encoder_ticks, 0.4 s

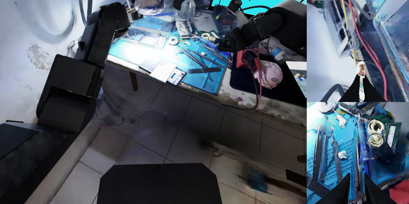R joints -58 51 63 -94 -71 -2 59, 634 -235 49, 45 33 -83, 58 -81 -1, 23. L joints 48 -5 -20 70 -40 -44 -62, 776 184 57, 76 38 -53, -48 -23 -85, 3. Torso joints 180. Base. Camera 219 23 374, 51 -1 -86, -2 -100 0
1383,2630,2770,984,1236,2026,2714,23,2590,1991,1818,2848,1598,1550,1337,3,180,0,0,2048

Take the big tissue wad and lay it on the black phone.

1383,2630,2774,987,1243,2036,2711,18,2598,1991,1821,2827,1598,1550,1341,19,180,0,0,2048
